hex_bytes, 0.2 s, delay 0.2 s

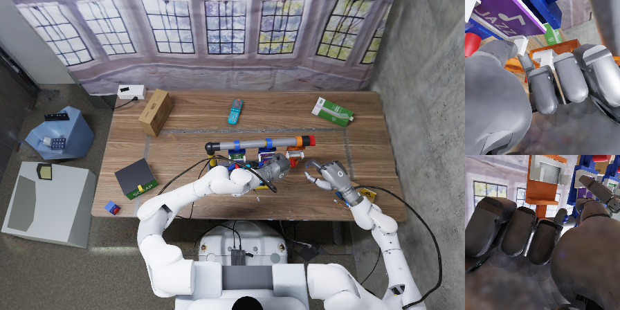R 269 1110 462, -73 51 45, -6 61 -79, 16, tips -49 -147 236, -46 -170 235, -21 -141 139, -5 -146 136, 10 -155 126. L 155 1155 522, -1 50 87, 100 -5 4, 4, tips -40 156 221, -42 169 221, -19 148 133, 3 148 132, 18 157 122. Camera 1387, -2 90 43, 100 2 0

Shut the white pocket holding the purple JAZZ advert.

800800800800800800D0080080080080080080080080080080080080080080080081880180A8087407F5FFF800800800800800800800800800800800800800800800
